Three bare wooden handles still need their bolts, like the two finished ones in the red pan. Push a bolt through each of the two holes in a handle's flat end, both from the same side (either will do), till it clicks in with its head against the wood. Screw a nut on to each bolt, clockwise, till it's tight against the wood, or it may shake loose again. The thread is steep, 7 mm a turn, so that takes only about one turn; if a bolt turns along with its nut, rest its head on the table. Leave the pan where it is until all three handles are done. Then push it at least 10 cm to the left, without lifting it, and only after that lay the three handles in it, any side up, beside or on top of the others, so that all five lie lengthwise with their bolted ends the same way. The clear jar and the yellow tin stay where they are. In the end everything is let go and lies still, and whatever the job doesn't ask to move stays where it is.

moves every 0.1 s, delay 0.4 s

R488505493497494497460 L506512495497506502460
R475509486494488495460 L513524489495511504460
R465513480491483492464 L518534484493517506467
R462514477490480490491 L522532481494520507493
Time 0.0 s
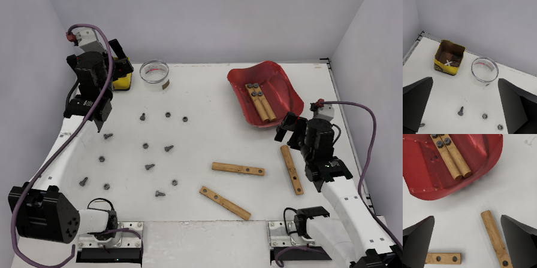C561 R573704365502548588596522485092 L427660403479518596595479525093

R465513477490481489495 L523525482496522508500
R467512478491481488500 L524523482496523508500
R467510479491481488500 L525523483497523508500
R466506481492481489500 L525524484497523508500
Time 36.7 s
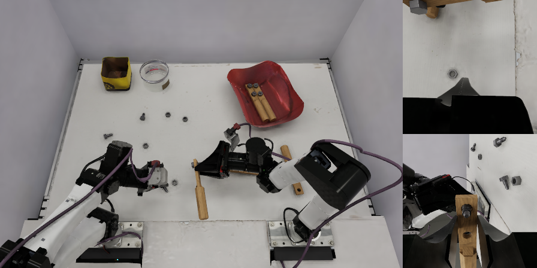C561 R495714336404521520521598502026 L470722327584553507502510401000

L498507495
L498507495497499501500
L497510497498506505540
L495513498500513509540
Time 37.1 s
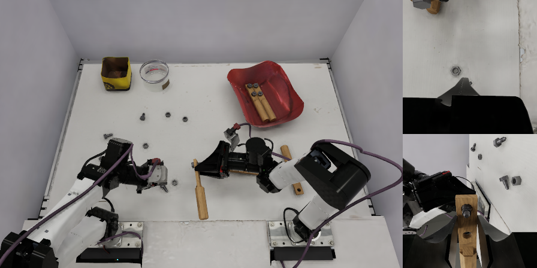C561 R495714336404521520521598502026 L470722327584553507502510401000

L494514500501519512536
L494510505504522512506
L494506507508524512500
L493505506510525512500
L492507504509526513500
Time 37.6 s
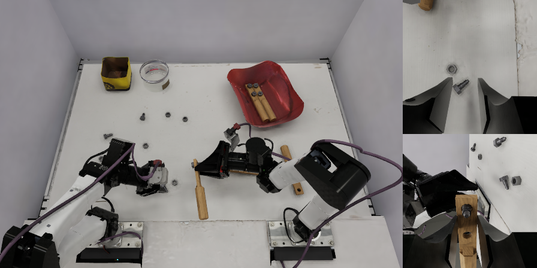C561 R495714336404521520521598502026 L469725325581558498494506400040

L490510503507525514500
L489510503506525515500
L488510503506525515500
L488509503506526515500
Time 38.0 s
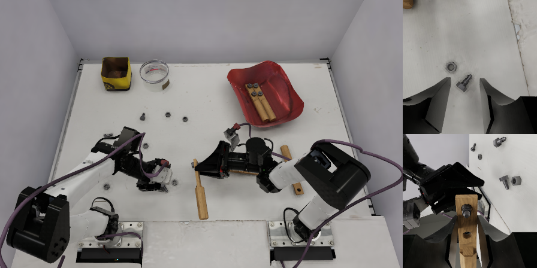C561 R495714336404521520521598502026 L469727328573566483471508405043

L487510502505526515500
L486510501505525515500
L486510501504525516500
L487510501503519512500
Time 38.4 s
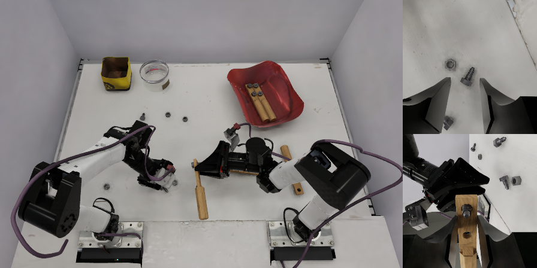C561 R495714336404521520521598502026 L468731329560575471449508414043

L489509501502513509500
L489509500501507506500
L490508499501505505500
L491510499500504505500
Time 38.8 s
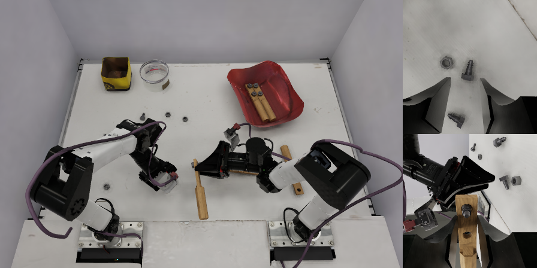C561 R495714336404521520521598502026 L467734330543582463430504429043

L492510499500503504500
L493509498500503504500
L494507498500502503500
L493506497499502503500
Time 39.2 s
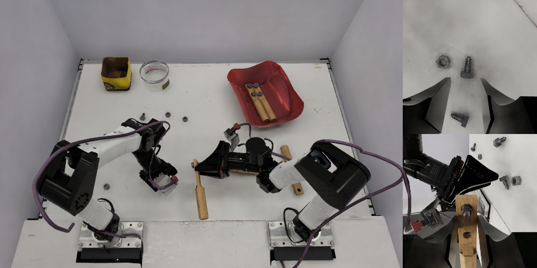C561 R495714336404521520521598502026 L465736330539584462427503432043

L493505496499502503500
L493505496499502504500
L493505496499502503500
L494504496499501503500
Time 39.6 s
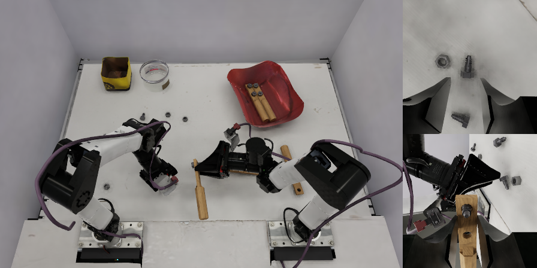C561 R495714336404521520521598502026 L465737331539584462426504433043

L495503496
L497501498
L498500499
hold
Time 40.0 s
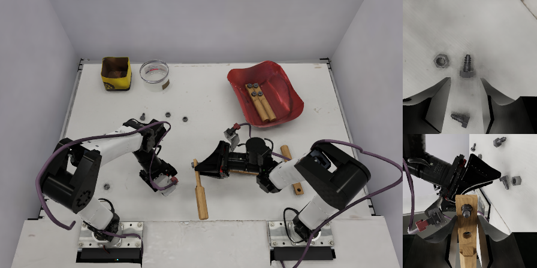C561 R495714336404521520521598502026 L464738330537585462425502434043

hold
hold
L500500498
hold
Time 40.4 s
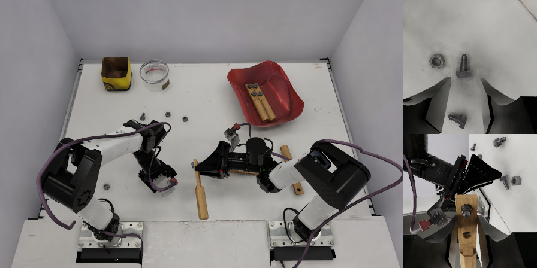C561 R495714336404521520521598502026 L464738330535585461425501434043

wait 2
L500504500500503501500
L501507501500505502500
L502509502501507503500
L503506504502506502500
L503505506503504500500
L504505509504502499500
L504507509504501499500
L504508509504501499500
L504506508504501498500
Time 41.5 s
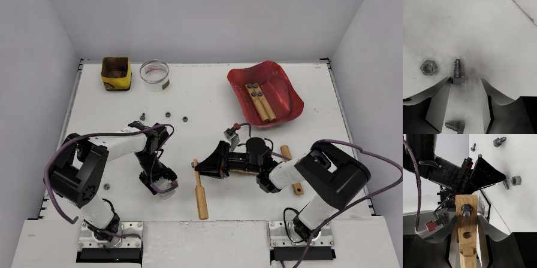C561 R495714336404521520521598502026 L463741328530585457422497438043

L504504508504501498500
L504502508504501498500
L504501508503500498500
L504501507503500499500
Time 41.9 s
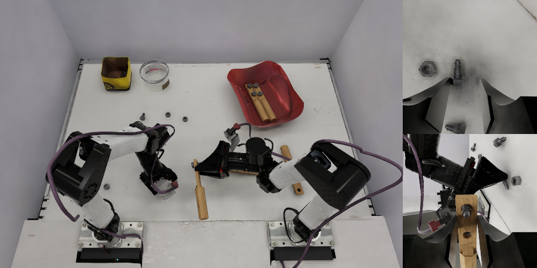C561 R495714336404521520521598502026 L463743328530585457422496438043

L504501507503500499500
L504501506503501499500
L503500505
L502500503
L501500502
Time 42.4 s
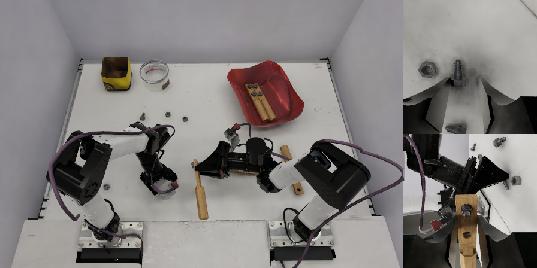C561 R495714336404521520521598502026 L463743329530586458421497438043

hold
hold
hold
L500499501500500500460
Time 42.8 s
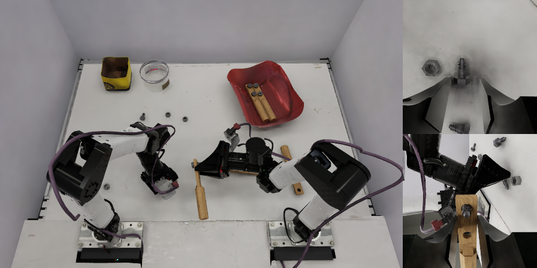C561 R495714336404521520521598502026 L464744330530586459421499439043

L500499501500500500460
L500499500500500500470
L501499501500500500480
L501499501500500500480
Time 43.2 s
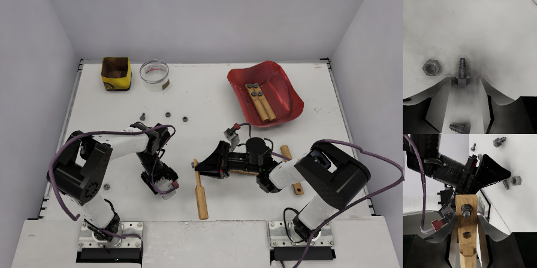C561 R495714336404521520521598502026 L464744330530586460421499439030

L501499500500500500480
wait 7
L500486499500498499490
L501472499
L505467497498490496490
L507467494497482493490
L509473488494476491490
L510478485492472489490
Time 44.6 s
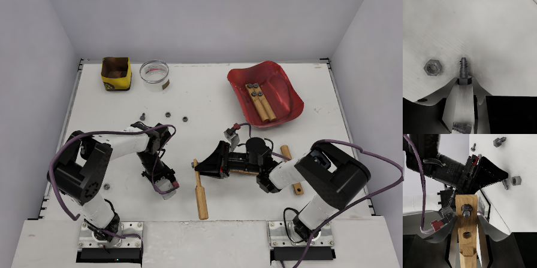C561 R495714336404521520521598502026 L464742331530586460421499439021

L510482484490470488490
L512483486490469487490
L516482490492469486490
L517481492492470486490
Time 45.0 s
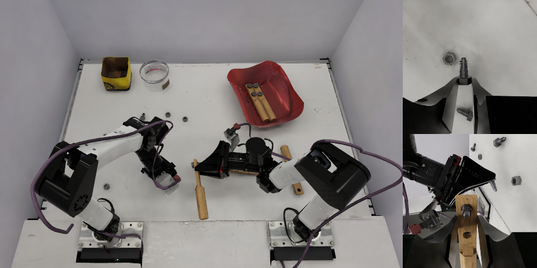C561 R495714336404521520521598502026 L467732331541585467431505428021

L518481494493470485490
L519481495493470485490
L519482494493470485490
L520481495493470484490
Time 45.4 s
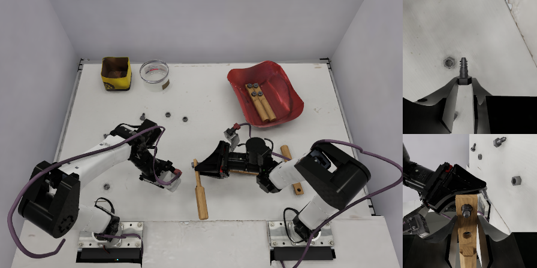C561 R495714336404521520521598502026 L469727327556579476453506412021

L521480496493471484490
L520479498493471484490
L522481501494474486490
L523483505495476488490
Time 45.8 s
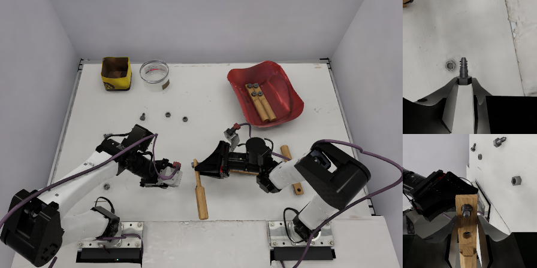C561 R495714336404521520521598502026 L472722325568572491480506402021

L521489508497483492490
L518494511499487494490
L515496513501491495490
L514497513502494496490
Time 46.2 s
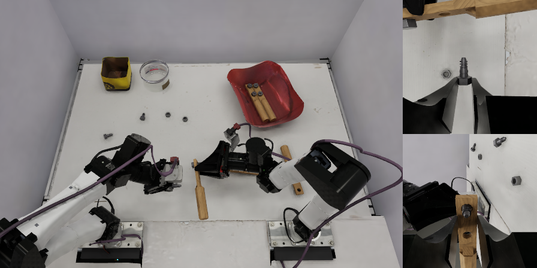C561 R495714336404521520521598502026 L477716322577564503503502400021

L514496512502496496490
L512495511503497496490
L511493511504497495490
L510490511505497494490
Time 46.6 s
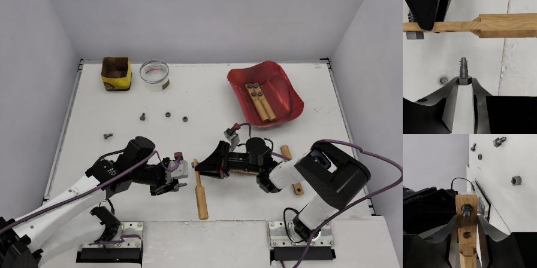C561 R495714336404521520521598502026 L481715323577563507511498401021

L509490511506498494490
L508491511506498495490
L508491510505498495490
L507492509505499495490
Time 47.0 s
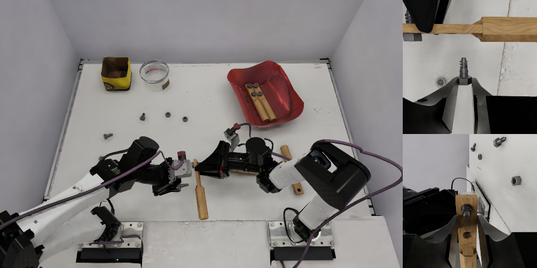C561 R495714336404521520521598502026 L482716323577564507512496401021

L506494507504499496490
L504496505503499497490
L502498502
hold
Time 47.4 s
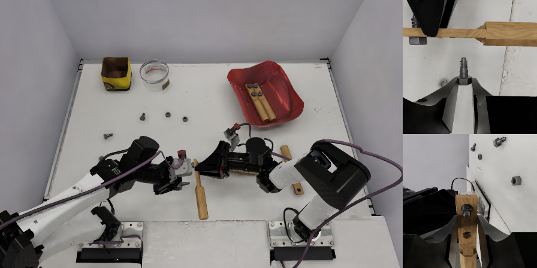C561 R495714336404521520521598502026 L483715324578562509514498401021

L499503498
L498505498
L498504498
L498503499
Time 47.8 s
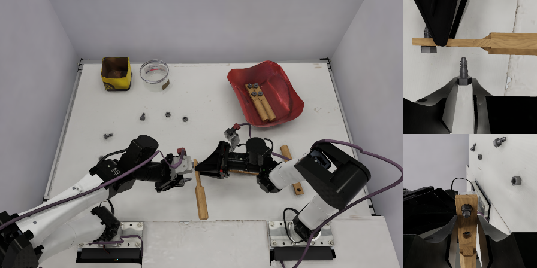C561 R495714336404521520521598502026 L484713326580559512514501401021

L499502499
hold
hold
hold
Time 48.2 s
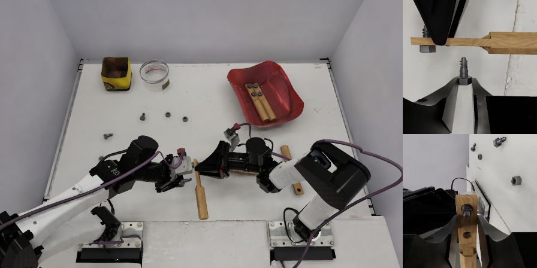C561 R495714336404521520521598502026 L484714326580559512514501401021

hold
L500503501
L500505502
L500505502
L501503502
L505499503
L508497503
L510496504
L511494504
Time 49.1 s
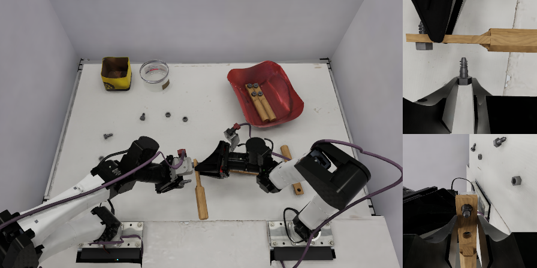C561 R495714336404521520521598502026 L484716325579561511514499401021

L512492506
L513490507502500498490
L512489507502499497490
L510487508503499497490
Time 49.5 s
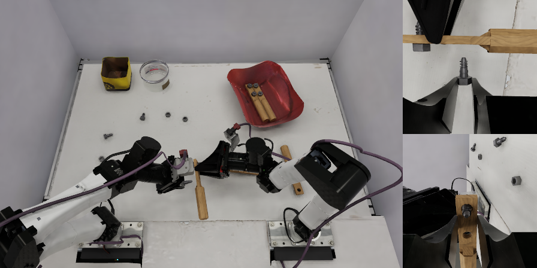C561 R495714336404521520521598502026 L485717325578562510514499401021

L509484508504499496490
L508484508504499496490
L508484508504500496490
L508484508504500496490
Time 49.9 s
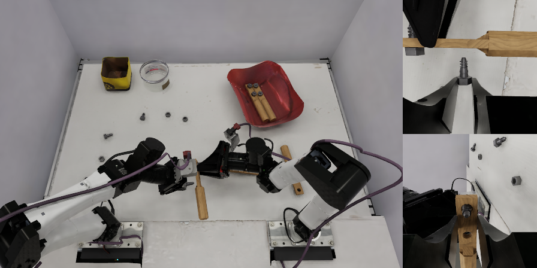C561 R495714336404521520521598502026 L486718324577563509514498401021

L508485507503500496490
L506490505502500497490
L502496502
hold
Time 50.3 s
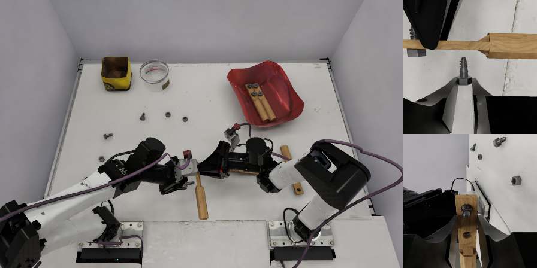C561 R495714336404521520521598502026 L487717325578562510514499401021

hold
hold
hold
hold
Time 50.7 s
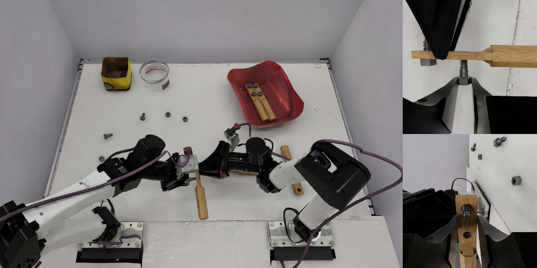C561 R495714336404521520521598502026 L488714327580559512514501401021

L500501498
L500501498
L500501498
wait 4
L501501500
L503500500
L505499501
L507497501
L506495502
L506495502
L505494502
L505494502
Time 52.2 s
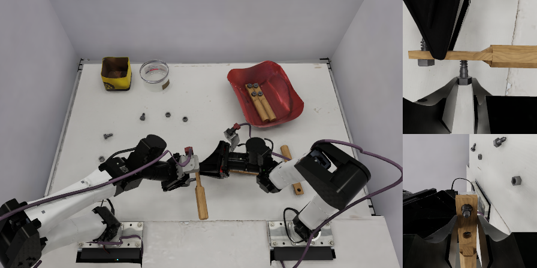C561 R495714336404521520522598502026 L489715327579561511514499401021

L505494502
L505494502
L505494502
L505495501
L503497502
L503497502
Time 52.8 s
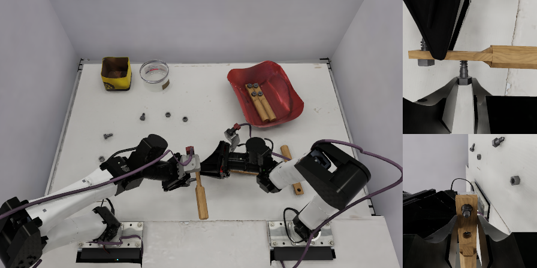C561 R495715336404521520522598501026 L489715327578561511515499401021

L502497501
L502497501
L502497501
L502497502
L502497501
L500498501
L498498502
L499498501
L499498501
L499499501
L499499501
L499499501
L499499501
L499499501
L499499501
L498498502
L497498502
L497498502
L497498501
L498498500
L498499500
L498499500
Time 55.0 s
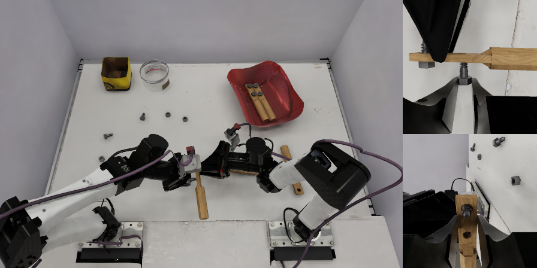C561 R495714336404521520521598502026 L489714327579561511514499401021

L498499500
L498499500
R500502499
R500503499 L498501499
R500504499 L499501499
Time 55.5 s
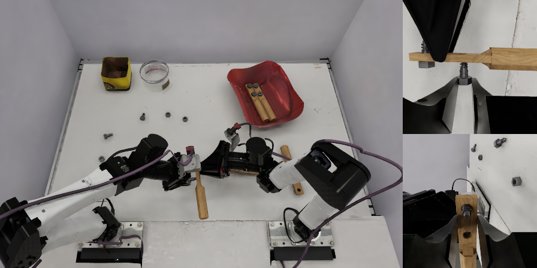C561 R495714336404520520521598502026 L489714327579560511515500401021

R500504498 L499502499
R500504498 L499502499
R501504499 L499502499
R500504499 L499502499
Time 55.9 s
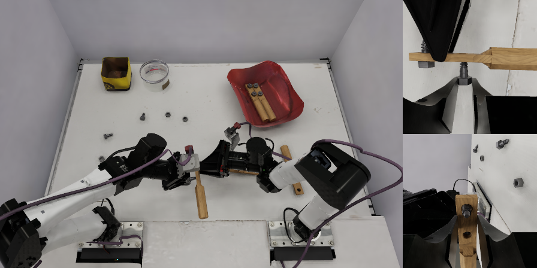C561 R494713336404519520520598503026 L489714327580560511514500401021

R500504499 L499502499
R500504499 L499502499
R500503499 L499502499
L498503499
L498503499
L499502499
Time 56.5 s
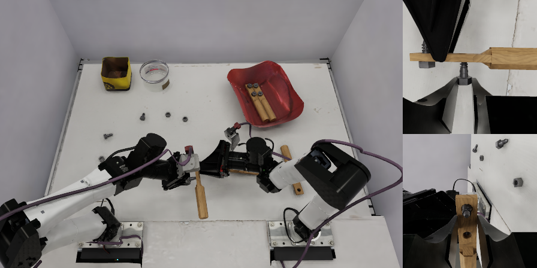C561 R495714336404520520521598502026 L489713327580559511514501401021

L499502500
L499502500
L499502500
L499502500
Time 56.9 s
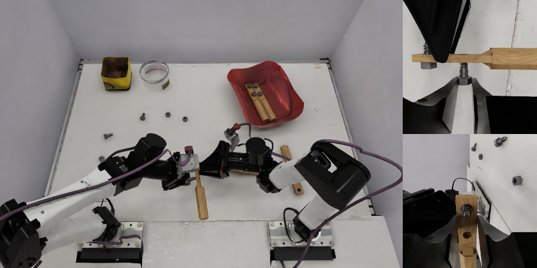C561 R494714336404520520521598502026 L489713327580559511513500401021

hold
L501501500
L504500500
L504500500
L503500501
L503500502
L503500502
L503500502
L503500502
L502499502
R500498501 L502498501
R500498501 L501498501
R500498501 L500498501
R500498501 L499498501
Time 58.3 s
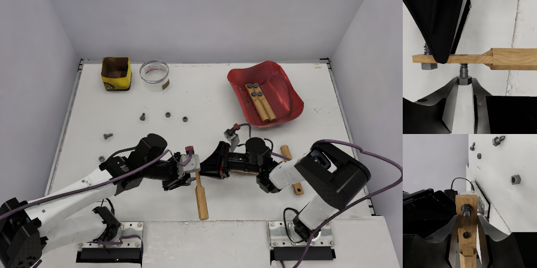C561 R495715336404521519522598501026 L490714327580560511513500401021

R500498501 L499498501
R500498501 L499498501
R500498500
hold
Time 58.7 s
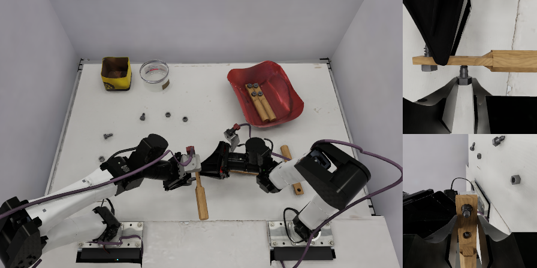C561 R495715336404521519522598501026 L490714327580559511514500401021

hold
hold
hold
hold
L506499500
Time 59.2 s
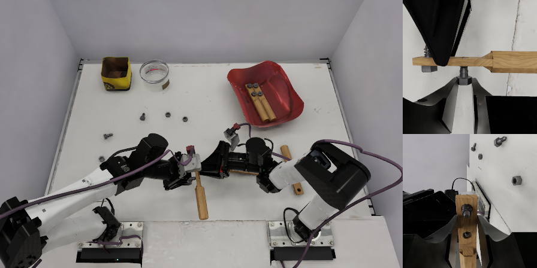C561 R494714336404520520521598502026 L490713327580559511514500401021

L512498500
L519496502
L523495503
L518495503
L517494503
L519492503501500497490
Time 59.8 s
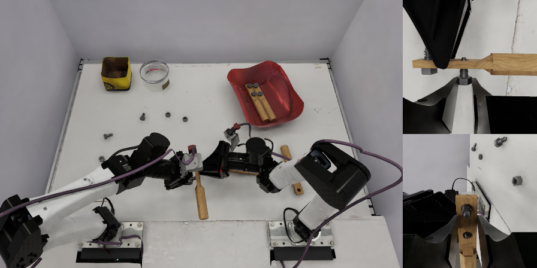C561 R494714336404520519521598502026 L492713327579561511513500401021

R499497500 L519490503502501496490
R498496500 L518489503503501495490
R497493500 L517487503503502493490
R496492500501500503490 L513487502503502492490
